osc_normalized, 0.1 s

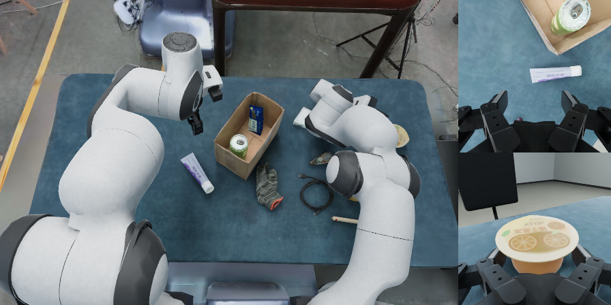R 604 -526 25, -46 -85 -27, -88 47 0, 85. L 523 163 251, 0 1 -100, -90 -43 0, 70. Camera 31 53 1126, 41 0 -91, 3 -100 2

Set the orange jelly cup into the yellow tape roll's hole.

[0.002, 0.002, 0.001, 0.000, 0.000, 0.000, -0.99, -0.001, 0.004, 0.001, 0.000, 0.000, 0.000, -0.64]
